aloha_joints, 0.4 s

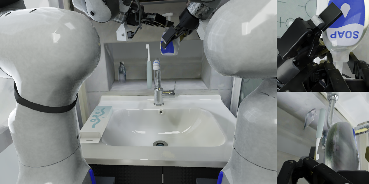R joints 17 -21 -1 -153 76 162 -105, 496 -64 288, 55 47 -69, -73 68 -12, 89. L joints -20 -18 9 -147 -95 129 122, 484 -52 360, 36 -88 -31, 92 39 -4, 34. Camera -305 -6 375, 94 9 -34, 8 -100 -5
[-0.355, -0.310, 0.160, -2.558, -1.653, 2.252, 2.134, 0.38, 0.290, -0.367, -0.023, -2.671, 1.332, 2.829, -1.826, 1.00]

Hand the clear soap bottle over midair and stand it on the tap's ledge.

[-0.355, -0.310, 0.160, -2.558, -1.655, 2.252, 2.137, 0.00, 0.319, -0.362, -0.040, -2.667, 1.369, 2.859, -1.869, 0.39]
